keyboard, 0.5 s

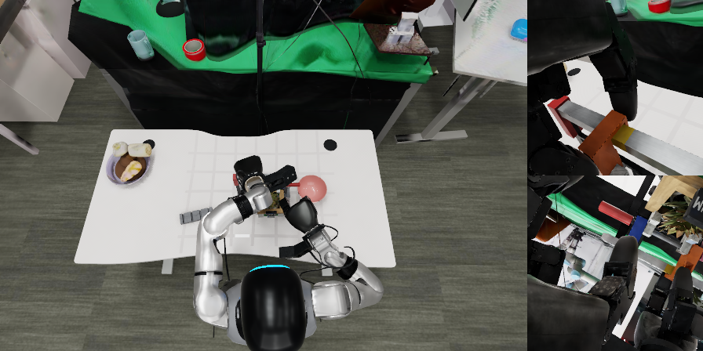R 84 867 284, 0 83 56, -75 -37 55, 58, tips -10 51 129, -3 121 127, -44 50 62. L -30 857 393, 15 99 7, 6 7 -100, 43, tips -16 -57 127, -15 -110 126, -52 -47 58. Camera 1077, -2 91 42, 100 2 0

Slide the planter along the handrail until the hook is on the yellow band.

R> z6 L> a1 r1 w1 x15
